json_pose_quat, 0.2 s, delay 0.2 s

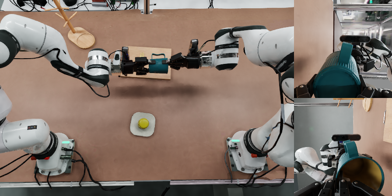R 383 -75 249, 0 100 -6, 0 -6 -100, 7. L 384 -26 212, 4 -100 -2, 0 -2 100, 76. Camera -108 18 1029, 36 0 -93, -1 -100 0
{"right": {"position": [0.383, -0.075, 0.249], "rotation": [0.686, -0.727, -0.002, 0.000], "gripper": 0.007}, "left": {"position": [0.384, -0.026, 0.212], "rotation": [0.699, 0.715, 0.015, 0.013], "gripper": 0.076}}

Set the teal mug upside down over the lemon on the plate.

{"right": {"position": [0.383, -0.075, 0.250], "rotation": [0.686, -0.727, -0.002, 0.001], "gripper": 0.003}, "left": {"position": [0.384, -0.026, 0.213], "rotation": [0.698, 0.716, 0.015, 0.013], "gripper": 0.055}}
